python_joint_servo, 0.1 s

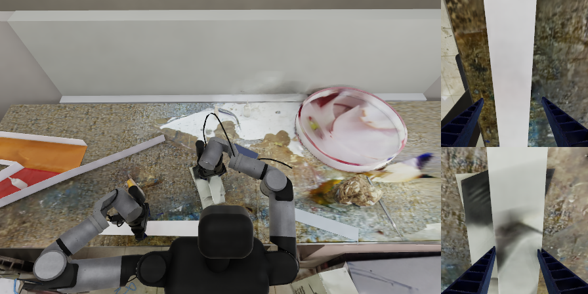R joints -110 -30 72 -71 -96 90 -38, 426 22 69, 17 5 -98, 28 -96 -1, 60. L joints 74 99 87 -141 109 79 -42, 201 318 41, 0 0 -100, 100 -1 0, 88. Camera -107 -7 1160, 55 -1 -84, -1 -100 0
right.servo_j([-1.926, -0.531, 1.249, -1.247, -1.677, 1.565, -0.671])
right.gripper.move(0.060)
left.servo_j([1.285, 1.729, 1.513, -2.460, 1.899, 1.374, -0.734])
left.gripper.move(0.088)

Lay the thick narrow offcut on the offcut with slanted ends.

right.servo_j([-1.935, -0.488, 1.254, -1.203, -1.673, 1.562, -0.671])
right.gripper.move(0.018)
left.gripper.move(0.089)
